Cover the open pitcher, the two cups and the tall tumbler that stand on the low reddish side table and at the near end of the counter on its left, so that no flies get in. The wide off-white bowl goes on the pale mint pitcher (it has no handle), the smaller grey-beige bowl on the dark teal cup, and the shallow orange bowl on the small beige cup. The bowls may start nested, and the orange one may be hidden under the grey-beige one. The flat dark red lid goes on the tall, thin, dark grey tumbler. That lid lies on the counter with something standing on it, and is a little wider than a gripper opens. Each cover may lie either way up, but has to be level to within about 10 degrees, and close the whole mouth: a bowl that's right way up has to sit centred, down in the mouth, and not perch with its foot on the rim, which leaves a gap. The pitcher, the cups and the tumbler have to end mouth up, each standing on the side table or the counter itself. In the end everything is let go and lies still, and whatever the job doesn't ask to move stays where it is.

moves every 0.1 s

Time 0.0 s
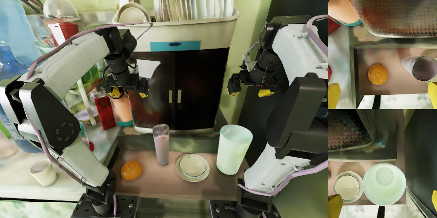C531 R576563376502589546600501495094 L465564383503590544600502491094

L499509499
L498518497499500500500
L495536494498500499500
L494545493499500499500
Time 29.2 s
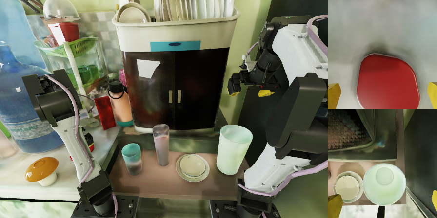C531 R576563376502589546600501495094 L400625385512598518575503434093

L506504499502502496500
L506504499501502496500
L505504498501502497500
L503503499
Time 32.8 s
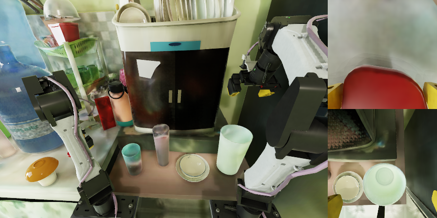C531 R576563376502589546600501495094 L402628384518597516572498431084

L497488503502500502500
L497490503502500502500
L498495502
hold
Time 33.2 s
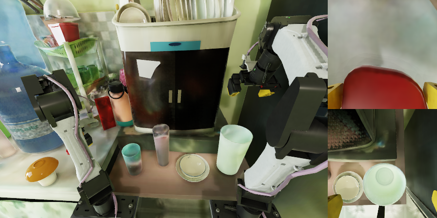C531 R576563376502589546600501495094 L401625384517597518572501431084

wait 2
L509496498
L519491497
L540479491499501499500
L560473484497501498500
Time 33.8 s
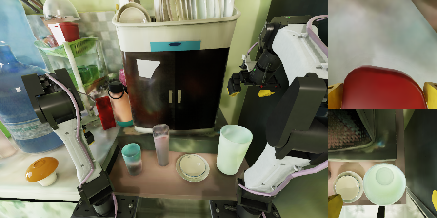C531 R576563376502589546600501495094 L407619384515597520570504429084

L573469477495501497500
L576468472494500496500
L570472470494498496500
L564476470493497497500
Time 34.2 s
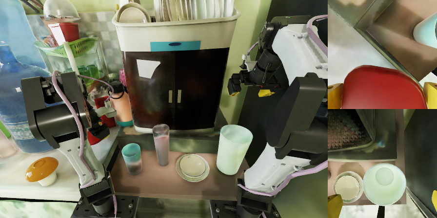C531 R576563376502589546600501495094 L430605379517596521565505424084

L554481472493495497500
L547485475493494498500
L547485478493492499500
L552482481493491500500
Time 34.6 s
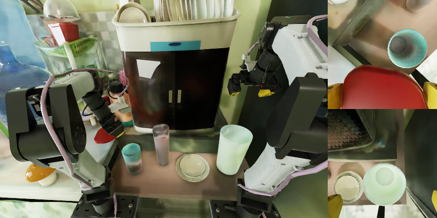C531 R576563376502589546600501495094 L449597372520596519563502423084

L561478489495493500500
L566474498497494501500
L563479509498496501500
L558486517498497502500
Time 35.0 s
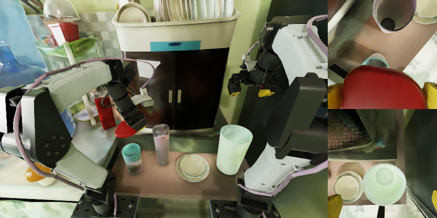C531 R576563376502589546600501495094 L473588369523596515557500418084

L547496523498497503500
L541500526499497504500
L544501531501498503500
L551501536502499502500
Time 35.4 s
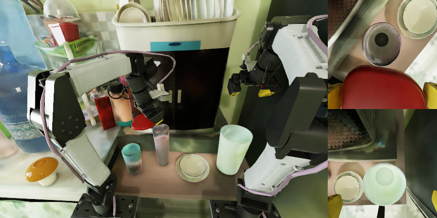C531 R576563376502589546600501495094 L488586375521597512554498416084

L547507535503499502500
L541512531503499502500
L524520522503497502500
L513523516503497501500
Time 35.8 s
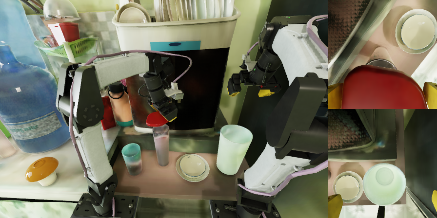C531 R576563376502589546600501495094 L499589381521597511552498415084

L506519512503497501500
L503516509502497502500
L503510509503497501500
L502509508503497502500
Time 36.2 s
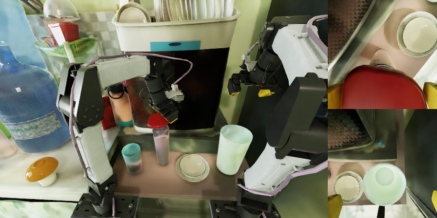C531 R576563376502589546600501495094 L500591382522597512553499415084

L502510507502498502500
L501509506502498502500
L502508505
L501506504
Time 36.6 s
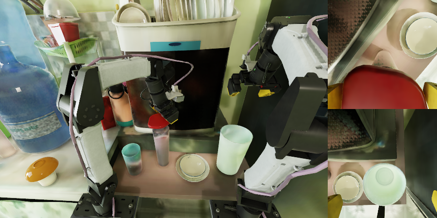C531 R576563376502589546600501495094 L500592384520597514554501416084

L501504503
L501504502
L500503500
L500502499
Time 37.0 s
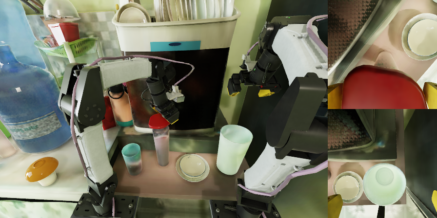C531 R576563376502589546600501495094 L500593384520597515555502416084

hold
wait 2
L500507500
L500514500
L500521501
